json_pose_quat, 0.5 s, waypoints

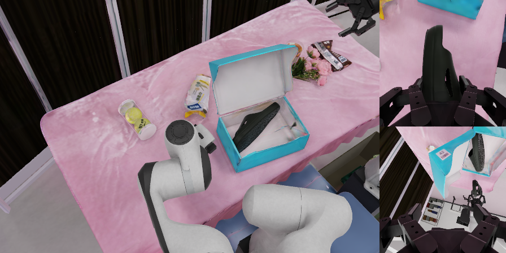R 405 -213 420, 30 79 -53, -94 16 -29, 85. L 324 361 148, 17 -17 -97, -97 -18 -14, 53. Camera -154 637 1213, 48 -28 -84, -51 -86 0
{"right": {"position": [0.405, -0.213, 0.420], "rotation": [0.441, -0.617, 0.620, 0.203], "gripper": 0.085}, "left": {"position": [0.324, 0.361, 0.148], "rotation": [0.011, 0.758, -0.641, 0.119], "gripper": 0.053}}

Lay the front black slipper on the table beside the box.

{"right": {"position": [0.406, -0.213, 0.420]}, "left": {"position": [0.323, 0.359, 0.101], "rotation": [0.002, 0.751, -0.647, 0.136], "gripper": 0.013}}
